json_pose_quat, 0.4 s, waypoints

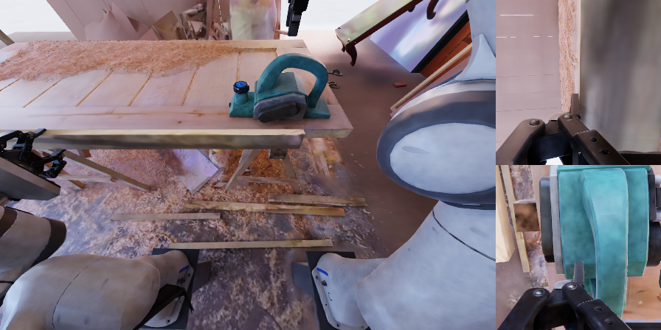R 524 -82 1050, 1 0 -100, 100 -7 1, 62. L 348 611 844, 99 6 -15, -15 0 -99, 61. Camera 67 14 1158, 53 2 -85, 2 -100 -1
{"right": {"position": [0.524, -0.082, 1.050], "rotation": [0.005, 0.730, 0.683, 0.003], "gripper": 0.062}, "left": {"position": [0.348, 0.611, 0.844], "rotation": [0.478, -0.548, 0.523, -0.445], "gripper": 0.061}}

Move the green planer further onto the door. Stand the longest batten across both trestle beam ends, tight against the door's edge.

{"right": {"position": [0.526, -0.083, 1.049], "rotation": [0.003, 0.732, 0.682, 0.008]}, "left": {"position": [0.390, 0.614, 0.825], "rotation": [0.501, -0.527, 0.497, -0.474], "gripper": 0.021}}
